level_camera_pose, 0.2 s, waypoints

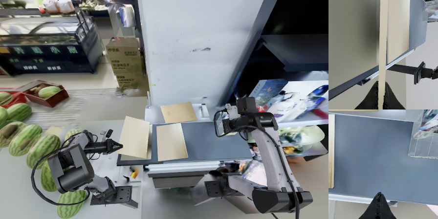R 325 620 379, -7 90 44, 99 0 14, 0. L -252 764 331, 81 53 27, 56 -83 -7, 5. Camera 885, 0 78 62, 100 0 0
R581655345493590544599500514000 L437691333581553527556417493005

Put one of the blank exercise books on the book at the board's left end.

L439689332585545529549413493000
